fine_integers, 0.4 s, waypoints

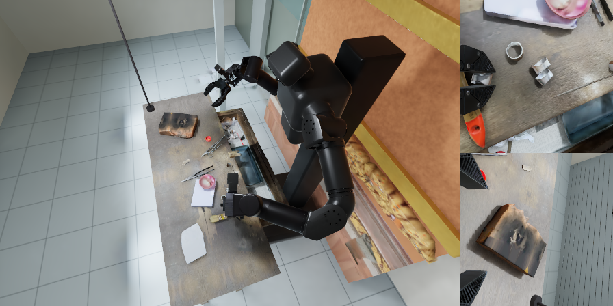R 378 -325 161, 78 25 -57, 30 -95 0, 103. L 342 272 23, -8 -33 -94, -98 22 0, 17. Camera 433 690 1074, -11 -57 -82, -98 19 0
37822,-32478,16056,-26382,-4104,-13769,10300,34158,27155,2252,17855,-22269,3092,1725

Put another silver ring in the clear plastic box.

37822,-32478,16056,-26382,-4104,-13769,10300,33519,23801,6780,18095,-21561,3441,156
